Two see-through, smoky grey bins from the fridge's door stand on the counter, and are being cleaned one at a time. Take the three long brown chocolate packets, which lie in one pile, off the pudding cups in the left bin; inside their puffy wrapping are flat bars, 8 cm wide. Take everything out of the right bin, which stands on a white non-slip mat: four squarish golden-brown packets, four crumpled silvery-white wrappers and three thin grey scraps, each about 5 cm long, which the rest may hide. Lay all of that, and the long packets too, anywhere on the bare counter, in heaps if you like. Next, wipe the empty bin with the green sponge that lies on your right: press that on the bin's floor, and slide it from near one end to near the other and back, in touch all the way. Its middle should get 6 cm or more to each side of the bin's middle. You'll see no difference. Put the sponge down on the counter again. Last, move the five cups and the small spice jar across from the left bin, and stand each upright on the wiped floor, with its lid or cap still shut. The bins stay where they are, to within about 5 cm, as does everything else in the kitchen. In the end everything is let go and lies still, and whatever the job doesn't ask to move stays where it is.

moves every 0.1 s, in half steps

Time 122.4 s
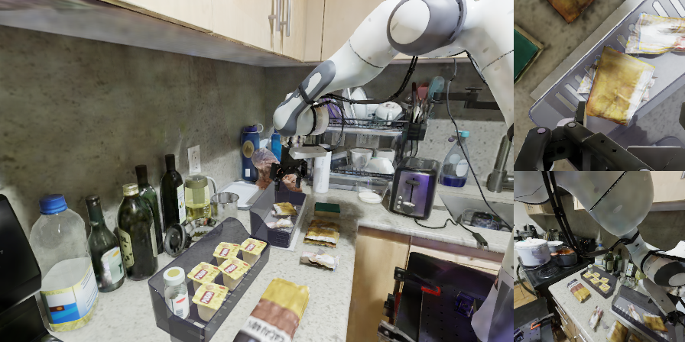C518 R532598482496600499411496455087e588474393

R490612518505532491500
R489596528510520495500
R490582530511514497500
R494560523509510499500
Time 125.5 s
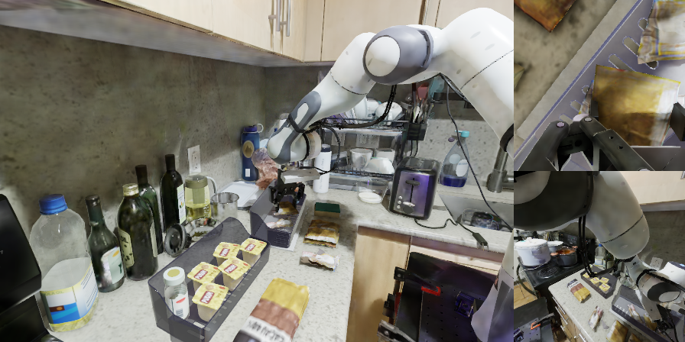C518 R532617484501600500406500466067e582485398

R508388488496500499490
R515374473496492499490
R521376461498486499490
R539406433501464503490
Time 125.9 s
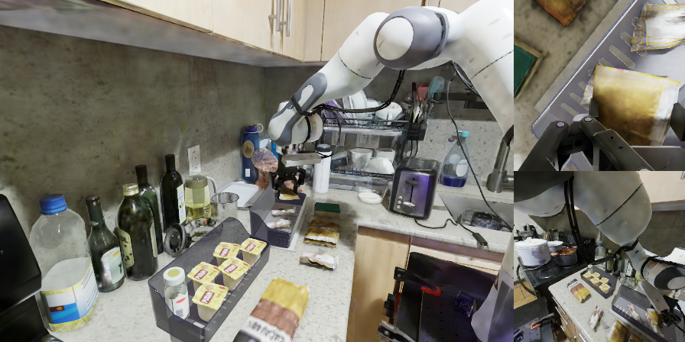C518 R532602484501600500407501463067e585478394

R557438403505444504490
R577464367505424504490
R587476345506410506490
R596486329506404506490
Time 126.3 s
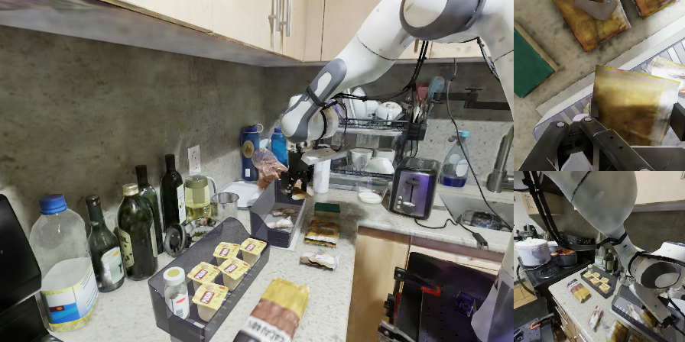C518 R541598471501600502425502434067e592466386

R602488323506402506490
R595514340507414504490
R582538359507426504490
R559560397507446504490
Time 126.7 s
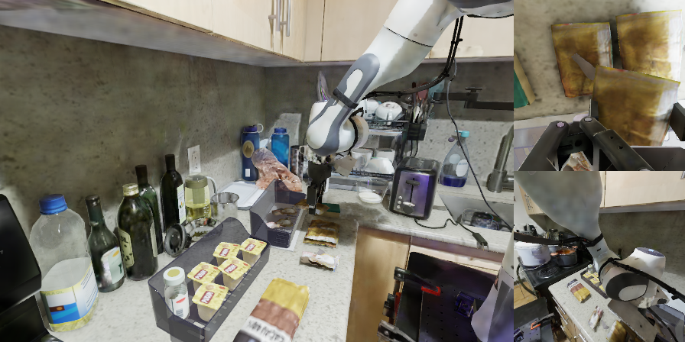C518 R554602451500600503456503410067e600458378

R538576430505462504490
R522566459503476503490
R511556478501486503490
R507542485501490503490
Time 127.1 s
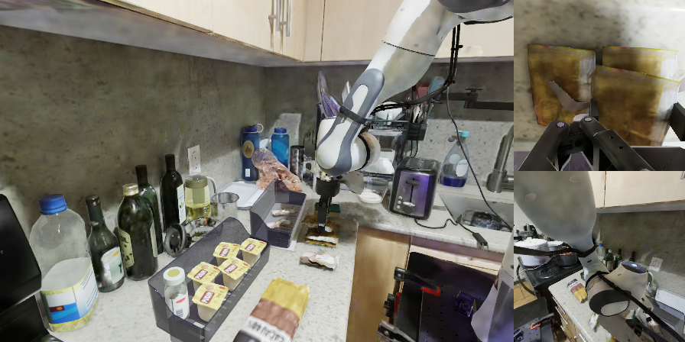C518 R558612444500600503465503406067e599459380

R506530487499492502490
R510520482496494501490
R511512478494494498490
R509504484496494499518
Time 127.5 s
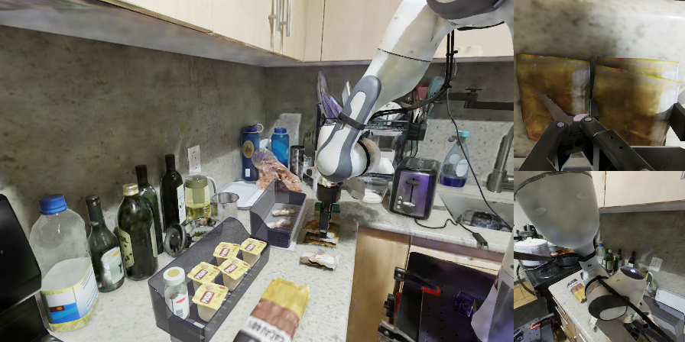C518 R559616442501600501466501406067e598461382

R507500485497494501518
R504498489497494501518
R504498489497494501511
R504498489497494501500
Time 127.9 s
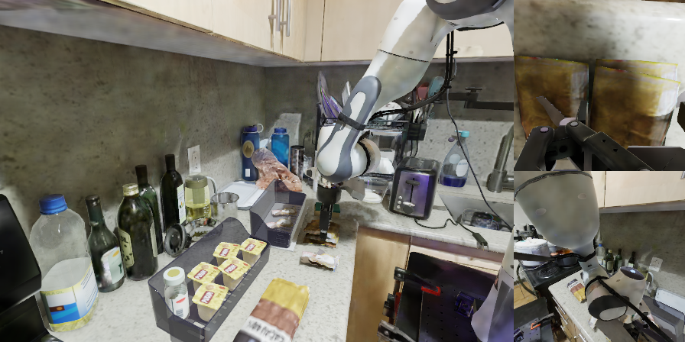C518 R559616442501600501466501406084e598461382

R504496489497494501500
R505496491
R504496493
R502496494
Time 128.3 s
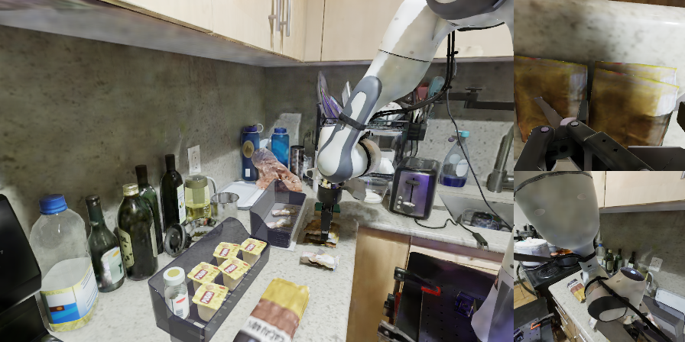C518 R560617441501600500469500405084e598461382

R500494494
R499494496
R499492497
R500494500
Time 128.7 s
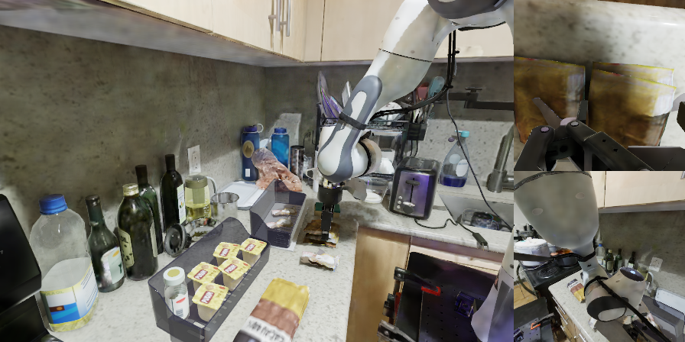C518 R560616441501600499469500405084e598461382

R500496500
hold
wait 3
R501484498
R501466496
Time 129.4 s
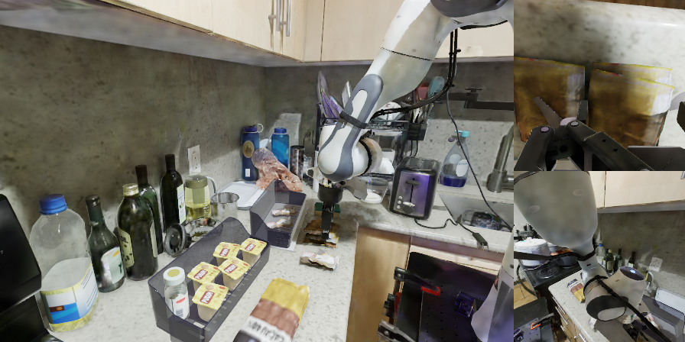C518 R560615440501600499468500405084e599460381

R501424496499498497500
R499390496
R476374509500488500500
R455370523501478503500
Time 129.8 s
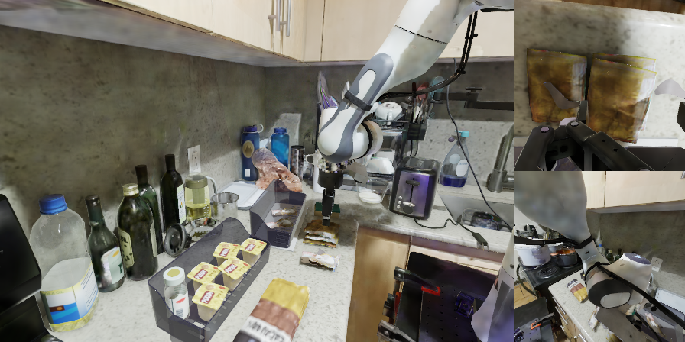C518 R559602441501600498471498404084e604455374

R414400550504464506500
R381434573506452506500
R362472587506448508500
R354502593504446508500
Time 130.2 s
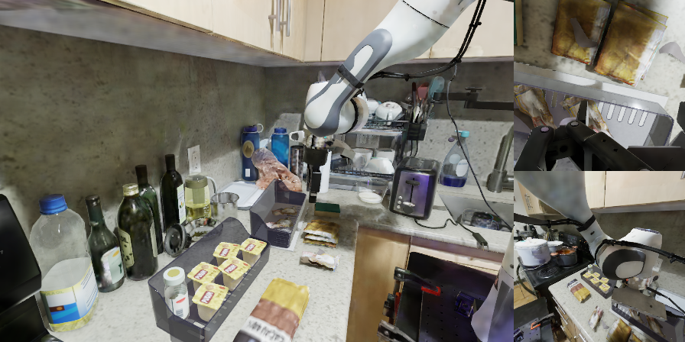C518 R544588448497600502494502400084e604454371

R368522589503452505500
R382530583503458505500
R408532569501470503500
R429526557501478503500
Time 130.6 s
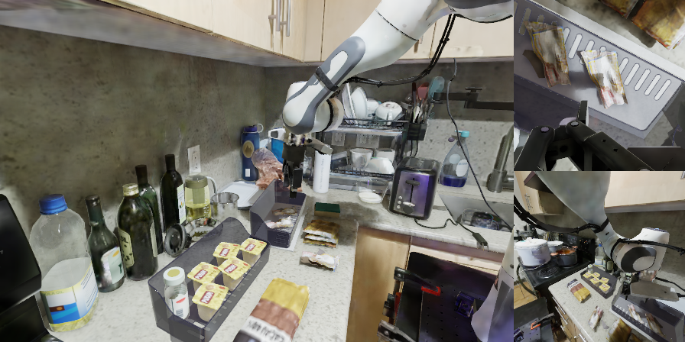C518 R529588457493600503514504401084e598459379

R448520544501484503500
R461516536502490501500
R472514527
R480514521
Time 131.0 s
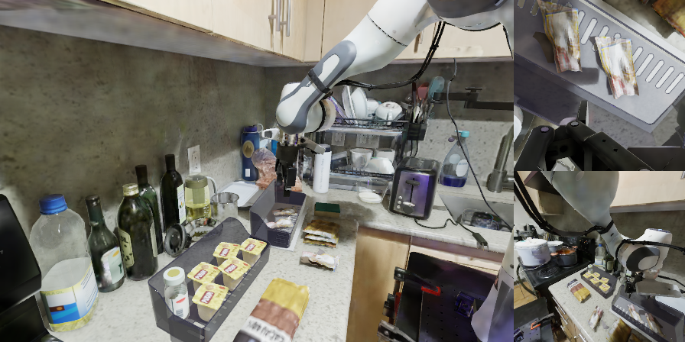C518 R525589460492600503519504402084e596462382

R486516517
R489516515
R489516513
R491516514
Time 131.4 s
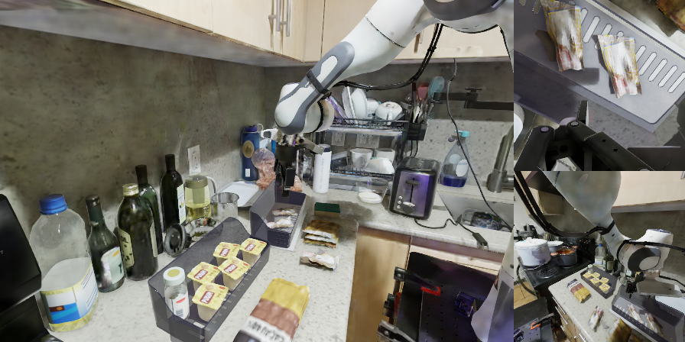C518 R524589461492600503519504402084e595463383

R492512510
R496506507
hold
hold
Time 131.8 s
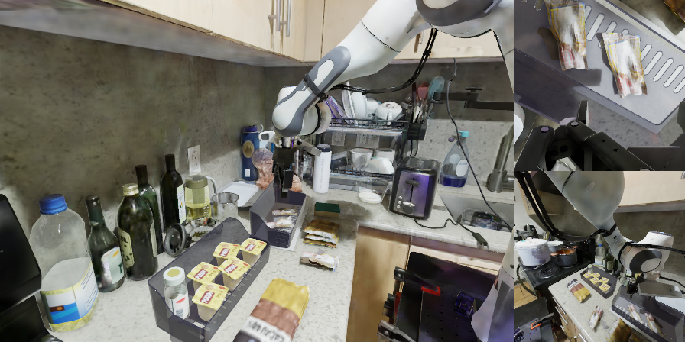C518 R523591463492600503520504402084e594464384

R504496499
R505496497
R505498497
R505498497
R505498497
R505498497
R505498497
R505498497
R505498497
R503498497
R503498497
R501498496
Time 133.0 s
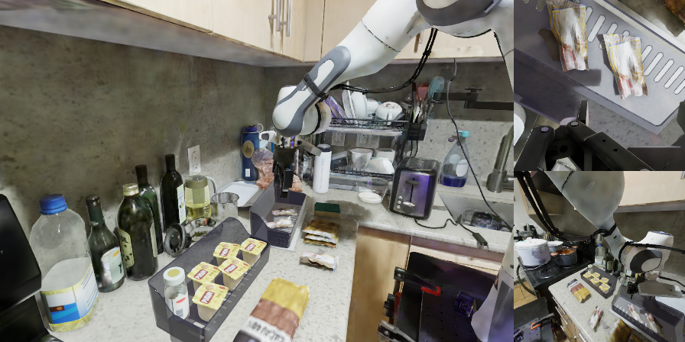C518 R523591463493600503520504402084e594464384

R501498496
hold
hold
hold
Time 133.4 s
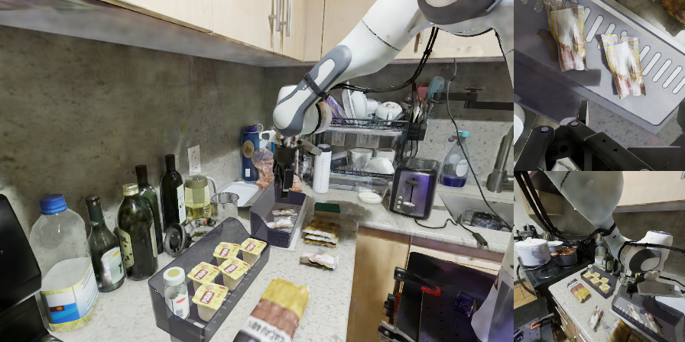C518 R523591462493600503519504402084e594464384

hold
hold
R501520498499496497489
R503540497498492493489
R503580497497488489492
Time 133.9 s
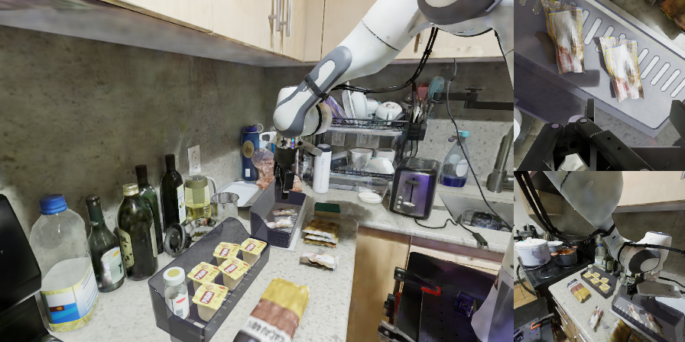C518 R525592462495600503521504402073e593465384

R501616498496484486500
R491628510499488491500
R477624524504492499500
R473606531505496504500
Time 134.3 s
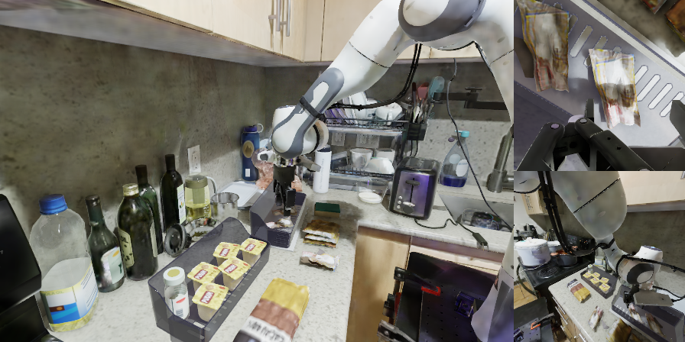C518 R526608460500600501527501404073e589470389

R475590530504498506500
R479570525
R483556520501498503500
R487540515
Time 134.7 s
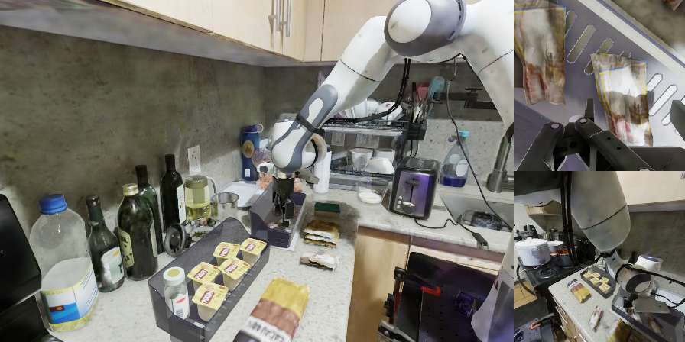C518 R526617460500600501527501404073e586476393

R491528510498498499500
R491520510
R491516510
R491516510
R491516510
R491516510
R491516510
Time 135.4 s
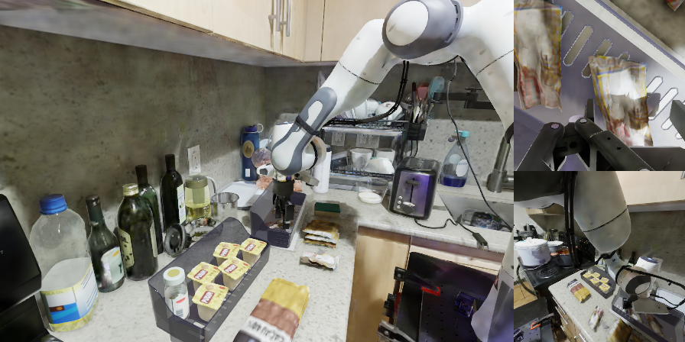C518 R526618460500600501527501404073e585477394

R491514510498498499460
R491514510498498499460
R491510508498498499460
R494506504498498499460
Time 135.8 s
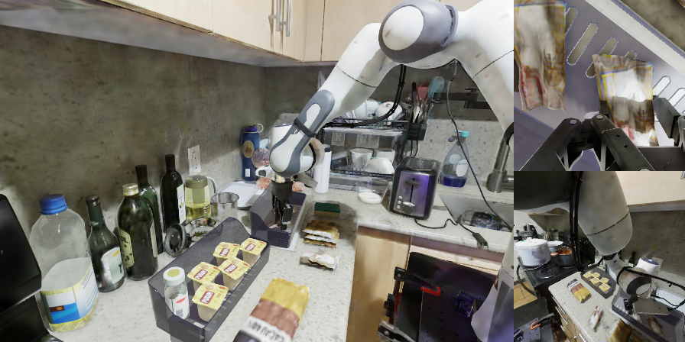C518 R525620461500600501527500404051e585478395

R497502501500498500460
R501500498500498500460
R501500496500498500460
R503500497500500500460
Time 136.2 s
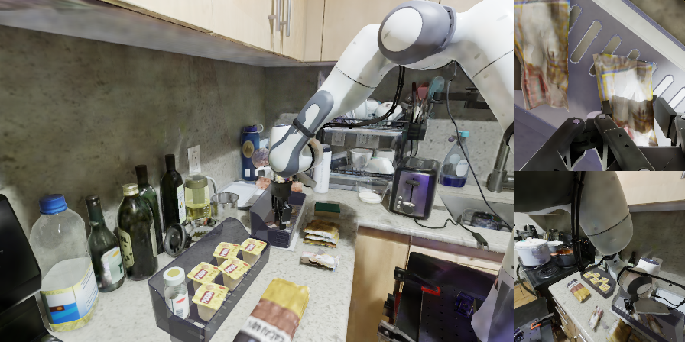C518 R525620461501600501528500404046e584479395

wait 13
R503480497
R503462497498500499490
R503422497
R503382497
R502364486498502499490
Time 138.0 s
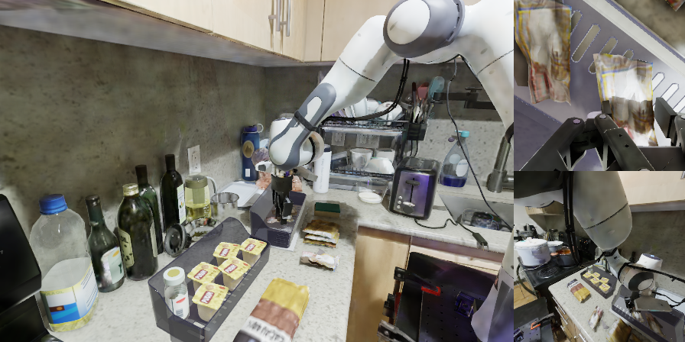C518 R525613461502600500528500404046e586475392

R504360474497506501490
R505390439501516504490
R504422411504524508490
R511452369503536509490
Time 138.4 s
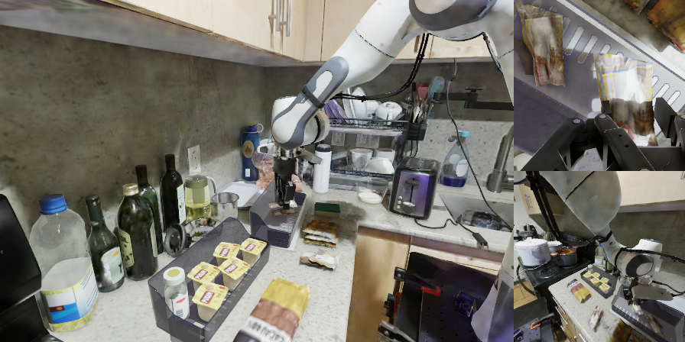C518 R527599455501600501522501402046e592465383

R517468346505542510490
R525474329505548510490
R531474323505550510490
R534472320505550510490
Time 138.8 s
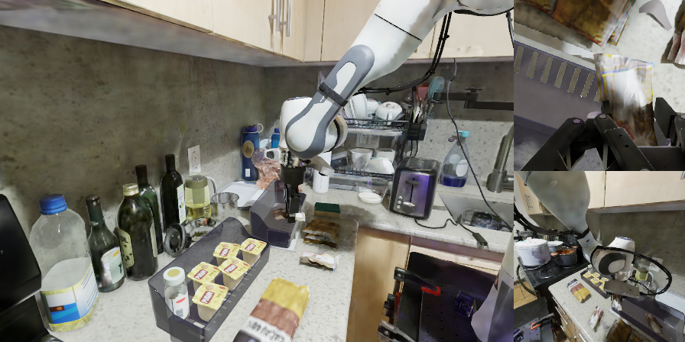C518 R530598431500600502501502400046e597456371

R536472320503550509490
R534484326503548509490
R532498334501548511490
R525536367501540509490
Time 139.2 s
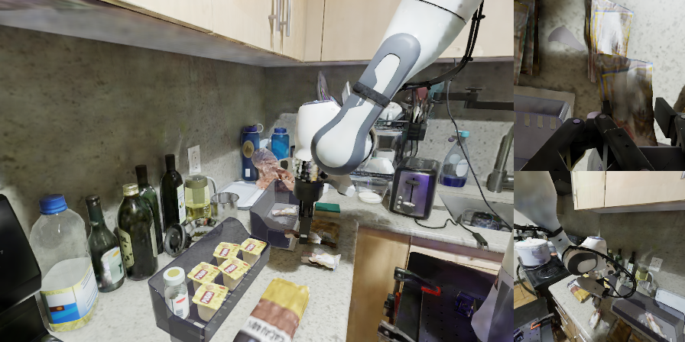C518 R536599404498600502479502402046e603451360

R517568398501532509490
R504586442502522507490
R494596475503514505490
R482584496501508504490
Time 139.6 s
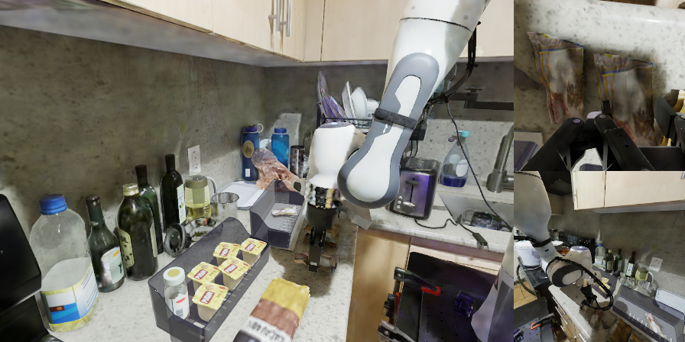C518 R540610393496600503469502405046e599452360

R479572506
R480552508500504500490
R480536508499504497490
R484524503497502495490
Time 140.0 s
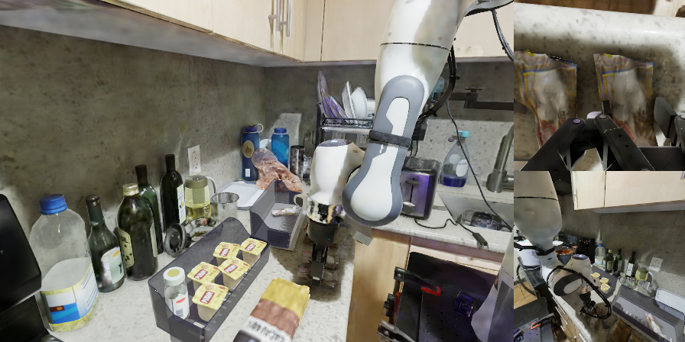C518 R542619392498600501468501405046e592456366

R489516501496502494490
R489510503497502495518
R485504506499502497518
R480500508499502497518
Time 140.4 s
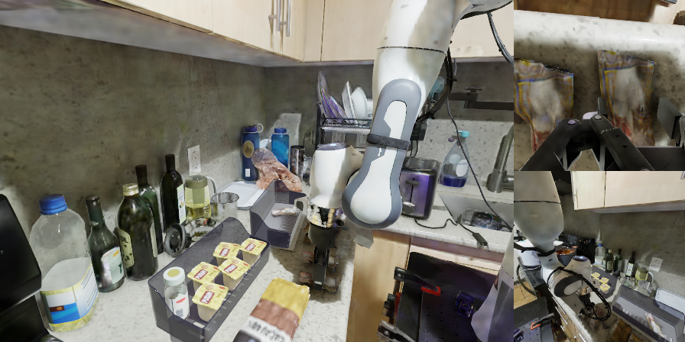C518 R544620391500600500468500405057e591457367

R478500510501502498512
R478500510
R478500510
R480500508
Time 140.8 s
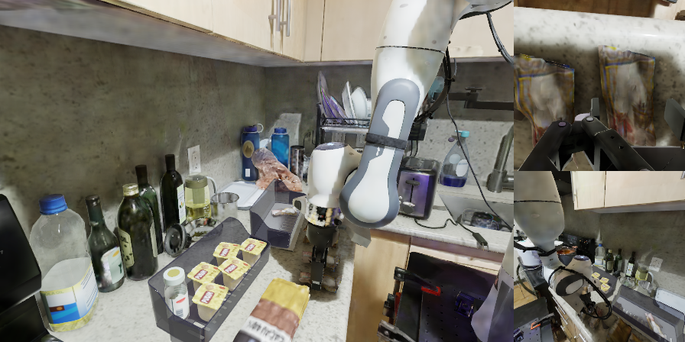C518 R542620391500600500468500405064e590457367

R486502504
R491502501
R496502499
hold
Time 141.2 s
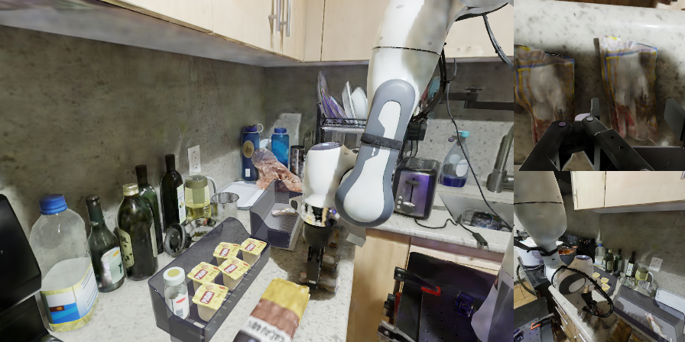C518 R541620392501600501467501406064e590458367

hold
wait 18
R503480499
R505462497498500499500
R510422495497500497523
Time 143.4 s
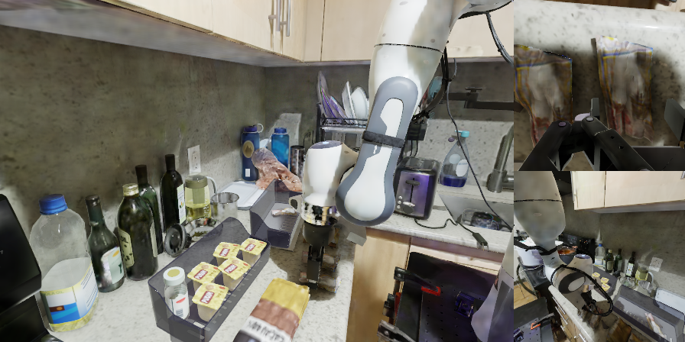C518 R541618391501600500467501406066e592456365

R516386497495502496523
R513358519497500497520
R511344537497498497510
R497368581
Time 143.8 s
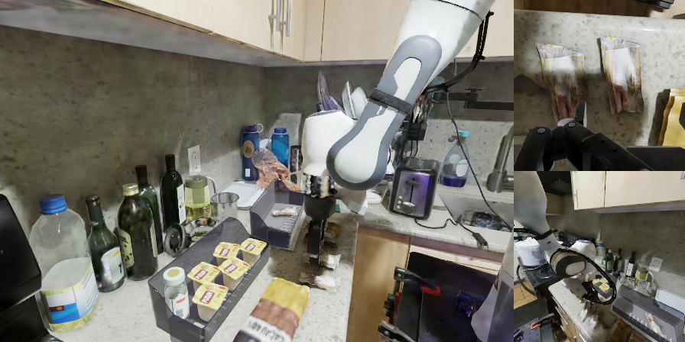C518 R541603393504600499465500406087e604450356

R478398617499496502500
R463442652498494506500
R455478675496492505500
R455504687496486505500
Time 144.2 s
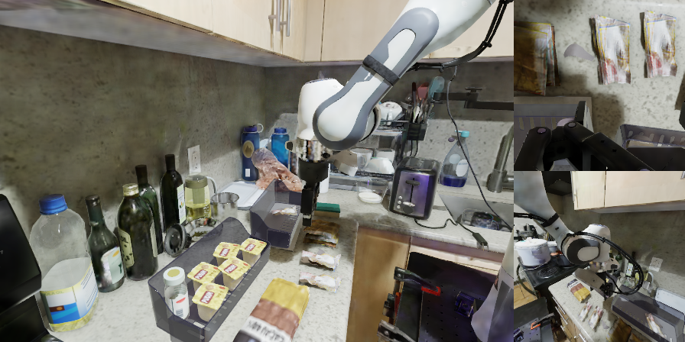C518 R538587413501600502467502406087e610449355

R455520694497482503500
R458528697497474503500
R464530699497468503500
R468532700497462503500
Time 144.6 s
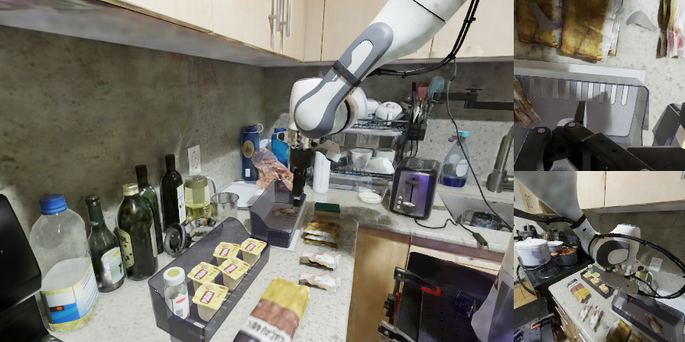C518 R535586440499600503477503403087e603453368

R472532699498458506500
R473532691498458506500
R476532682498460508500
R475532658496466507500
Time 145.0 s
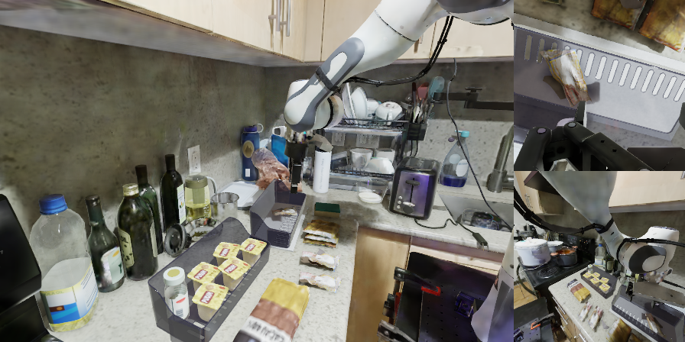C518 R534587463497600504494504400087e598460380

R476532637496470507500
R474530605496476505500
R474528580496480505500
R475524557498484506500
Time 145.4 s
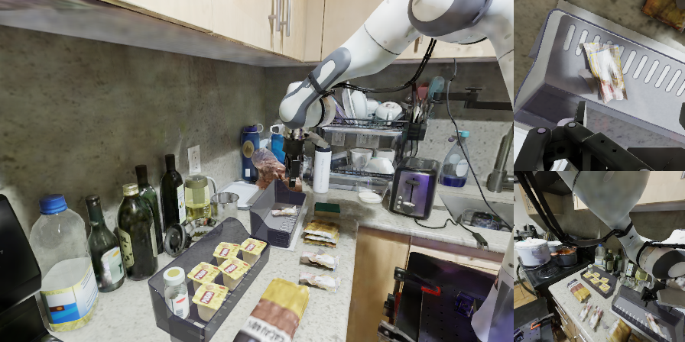C518 R533588480495600504506505400087e595467390

R477522543498488506500
R482520530496492505500
R487520521496494505500
R489522515496494505500
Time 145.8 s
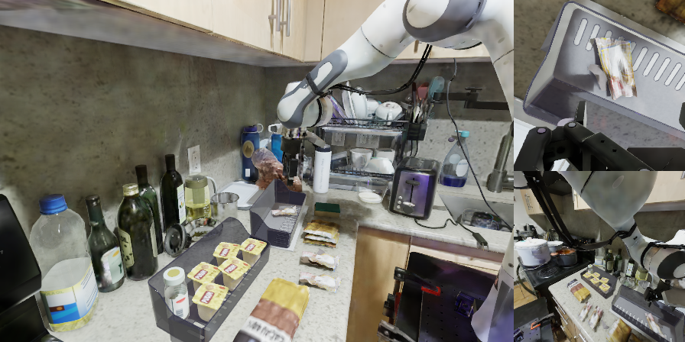C518 R532588483494600505508505400087e595469392

R489522513496494505500
R490522511496496505500
R490522511496496505500
R492520512497496503500
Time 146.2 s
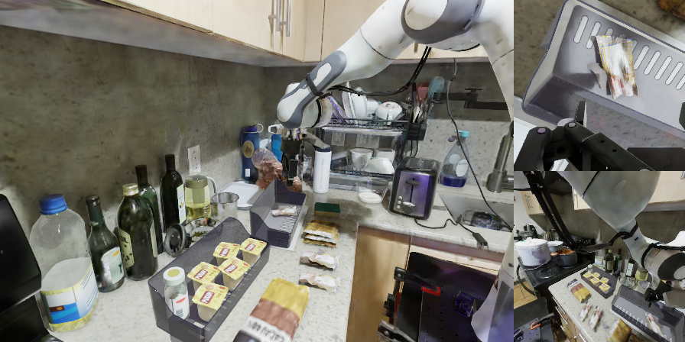C518 R531589484493600504509505401087e595470393

R494516511
R496508507
hold
R499496497
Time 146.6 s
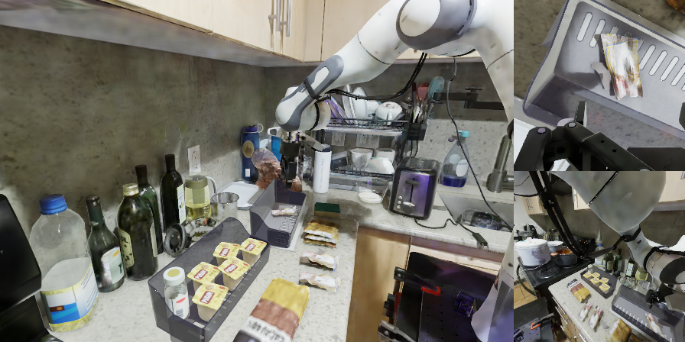C518 R530591485492600503510504401087e594472395

R501494496
R504496495
R504496495
R504496495
R504496495
R504496495
R503496497
R503496497
R503498497
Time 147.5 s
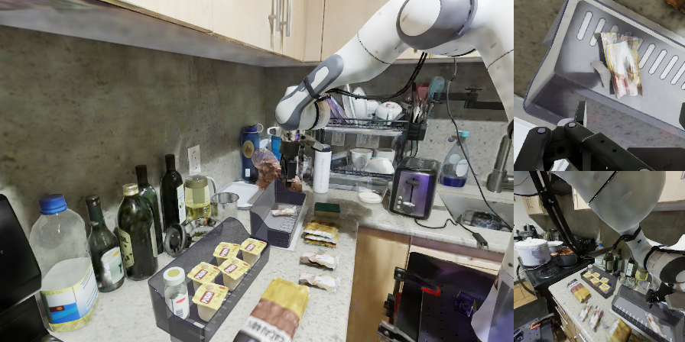C518 R530591485492600503510504401087e594472394

R503498497
R503500497
R503502497
R503502497
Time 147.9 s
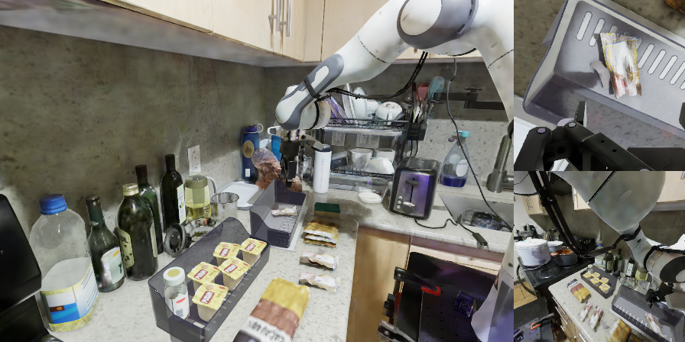C518 R530591485492600503510504401087e594472394

hold
hold
hold
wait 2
R508516509501508503491
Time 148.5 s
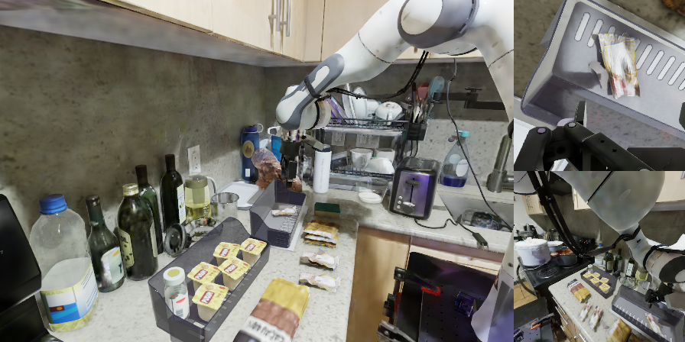C518 R531591484492600503510503401086e594472394

R513532517503514505491
R525572525501524509494
R532606530501530511500
R522624530501526509500
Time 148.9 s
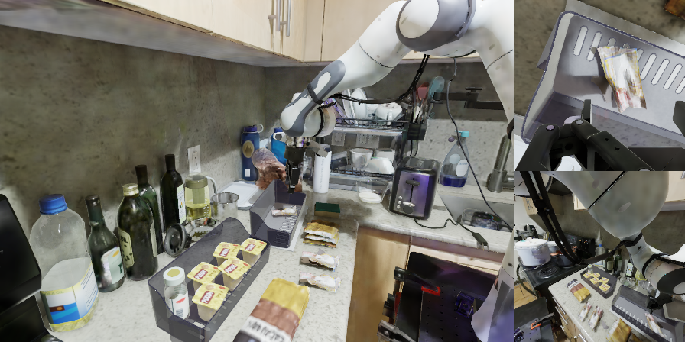C518 R535598486490599503501503400078e595473396

R506628527502518507500
R489612520503510505500
R480594515501506503500
R481572513
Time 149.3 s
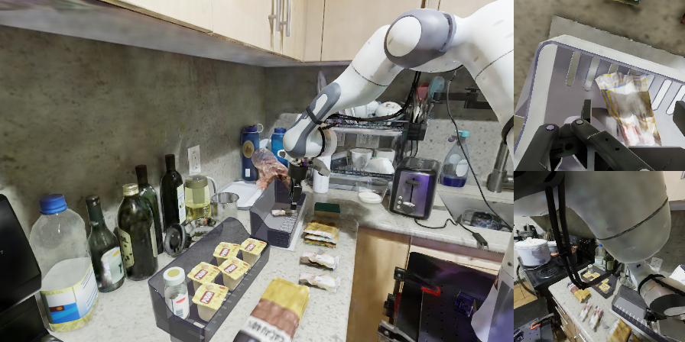C518 R537614486489599503497503400078e593480401

R480554510499504502500
R480538508497504501500
R484528505496504499500
R484520505
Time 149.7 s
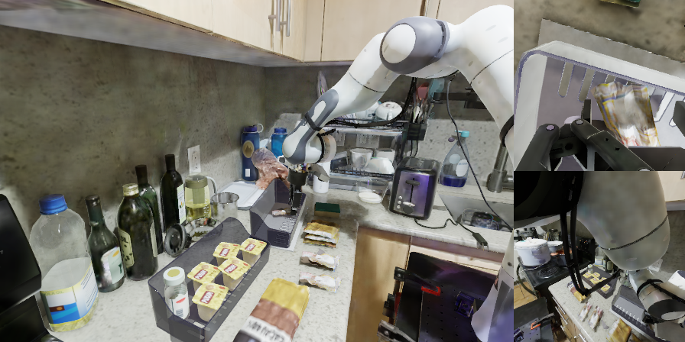C518 R538618485490599502496502400078e592483403

R484516503
R485514506
R487514506
R487514506
R487514506496502499500
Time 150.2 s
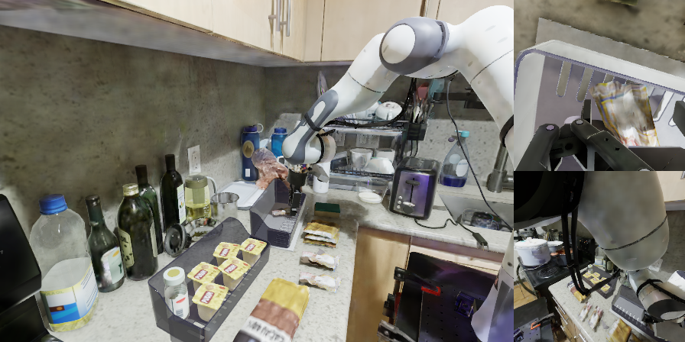C518 R537618485490599502496502400078e592483403

R487514506496502499460
R489514507496502499460
R491510508498502499460
R494508504500500500460
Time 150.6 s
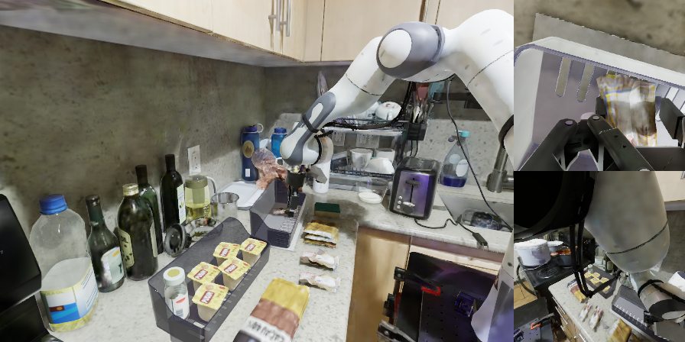C518 R536620485490600501495500400056e591485404

R497502503500500500460
R500500500500500500460
R503500499500500500460
R503500497500500500460
